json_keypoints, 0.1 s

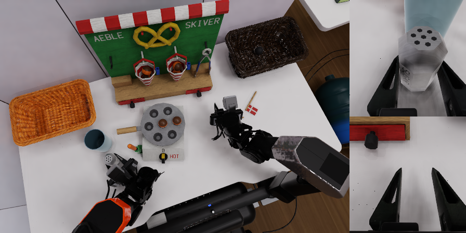R 354 -226 51, 86 -14 -49, -16 -99 0, 34. L 293 226 25, 85 46 -27, 48 -88 2, 40. Camera 158 28 845, 26 -9 -96, -33 -95 0
{"right": {"points": [250.8, -209.8, 110.0, 358.1, -199.7, 50.6, 349.6, -252.8, 50.7]}, "left": {"points": [191.2, 171.2, 56.9, 307.5, 199.5, 25.6, 278.6, 252.5, 24.3]}}

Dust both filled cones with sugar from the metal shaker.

{"right": {"points": [250.7, -210.0, 110.1, 357.7, -200.5, 50.7, 349.5, -252.5, 50.8]}, "left": {"points": [191.3, 171.2, 50.0, 297.7, 217.4, 17.8, 288.1, 235.0, 17.6]}}
